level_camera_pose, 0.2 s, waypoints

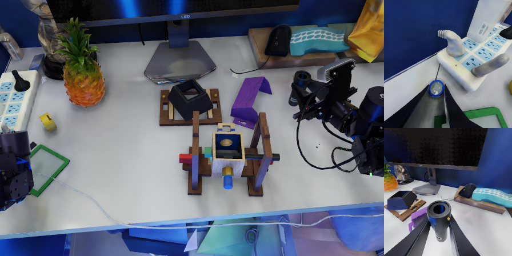R 249 486 490, -48 13 87, 88 1 48, 31. L -446 596 338, -70 56 45, 54 0 84, 27. Camera 607, 0 80 61, 100 0 0
R562621373452513587588501548031 L388649335430556545554500584027

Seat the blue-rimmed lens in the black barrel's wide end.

R554615377444521580582504557000 L390642335432556547557500582000
